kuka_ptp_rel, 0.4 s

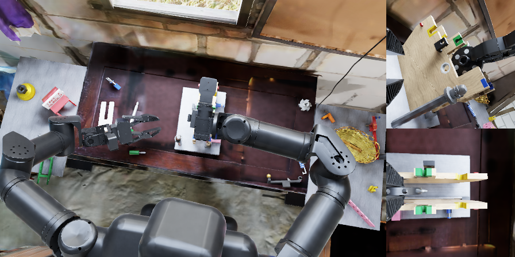R joints -83 -29 92 -111 -152 8 -83, 413 -3 212, 26 1 -96, 3 -100 0, 10. L joints 116 118 61 -78 20 -55 8, 384 162 130, 39 -90 -21, -83 -24 -50, 31. Camera 148 -8 1376, 19 3 -98, 16 -99 0

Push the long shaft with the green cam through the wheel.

R: PTP_REL {A1 -4.41, A2 0.69, A3 6.41, A4 -0.27, A5 -1.08, A6 -3.59, A7 4.38}
R: GRIP(0.0)
L: GRIP(30.7)
